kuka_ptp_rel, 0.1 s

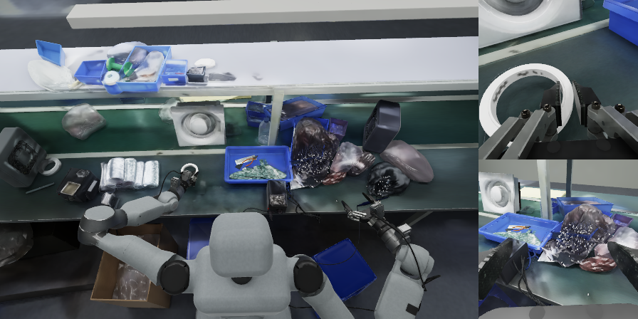R joints -125 55 122 118 65 -33 -57, 294 -464 320, 90 34 -27, 35 -94 0, 100. L joints 138 28 -67 -104 -94 -16 -13, 610 245 40, 82 -33 -48, -38 -93 -1, 14. Camera -163 -5 1275, 57 0 -82, -2 -100 -2

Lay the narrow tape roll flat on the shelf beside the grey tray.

L: PTP_REL {A1 -3.32, A2 -0.71, A3 -0.72, A4 -1.80, A5 -1.33, A6 3.50, A7 -0.58}
L: GRIP(0.0)
